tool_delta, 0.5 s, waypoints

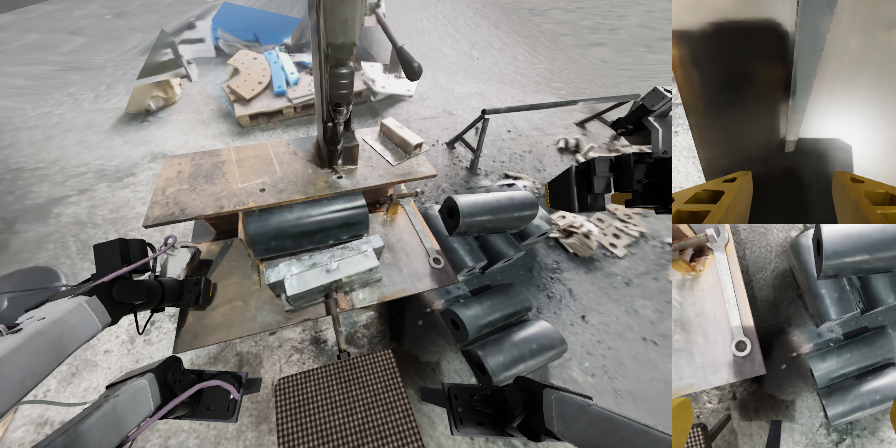R 374 241 216, 1 86 51, 100 0 -1, 94. L -350 533 179, 1 91 41, 100 0 -3, 39. Camera 560, 0 82 57, 100 0 0

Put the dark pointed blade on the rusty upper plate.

R500500500 L542507537490494521502
